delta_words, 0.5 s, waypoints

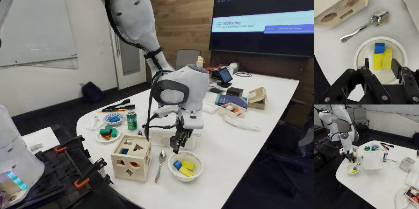R 86 445 486, -12 99 8, 67 2 74, 47. Camera 586, -1 44 90, 100 2 0

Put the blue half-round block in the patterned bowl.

R right 9 down 2 away 5 tipaway 2 cw 1 close 1
